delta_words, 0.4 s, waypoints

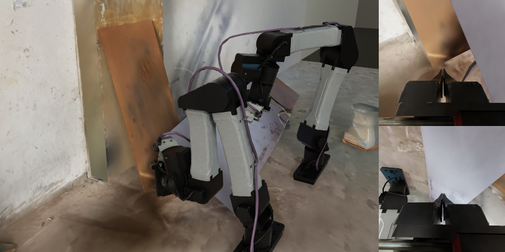R 178 435 1074, -24 96 12, -93 -26 28, 0. L -99 588 977, -45 22 87, 89 1 46, 0. Camera 631, -1 39 92, 100 1 0

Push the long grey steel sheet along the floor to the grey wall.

R left 16 up 1 near 43 tipaway 6 ccw 21 tipleft 4 L right 28 up 10 away 26 tipaway 1 cw 7 tipleft 2
